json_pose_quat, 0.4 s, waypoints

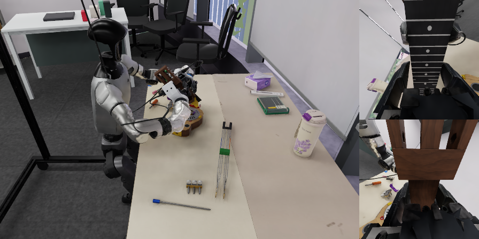R 272 4 240, -3 99 16, 78 -8 62, 44. L 308 -7 196, 2 -99 -14, -78 8 -63, 57. Camera 257 -963 768, 1 81 -59, 100 -2 0
{"right": {"position": [0.272, 0.004, 0.240], "rotation": [0.337, -0.272, -0.589, -0.682], "gripper": 0.044}, "left": {"position": [0.308, -0.007, 0.196], "rotation": [0.274, 0.330, -0.680, 0.594], "gripper": 0.057}}

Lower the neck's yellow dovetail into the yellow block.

{"right": {"position": [0.273, 0.003, 0.240], "rotation": [0.336, -0.271, -0.590, -0.682], "gripper": 0.029}, "left": {"position": [0.309, -0.009, 0.194], "rotation": [0.272, 0.333, -0.681, 0.593], "gripper": 0.058}}
